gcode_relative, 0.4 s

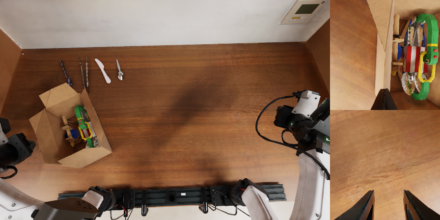R 281 -403 206, 66 -22 -71, -33 -95 -1, 30. L 183 446 233, 44 0 -90, 48 -85 23, 0. Camera 67 31 793, 36 -2 -93, -3 -100 0

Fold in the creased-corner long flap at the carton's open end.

T1 G91 G1 X0.0 Y0.0 Z0.0 A0.0 B0.0 C0.0 S30.0
T2 G91 G1 X-2.0 Y10.2 Z-25.2 A-3.7 B0.3 C-0.3 S0.0
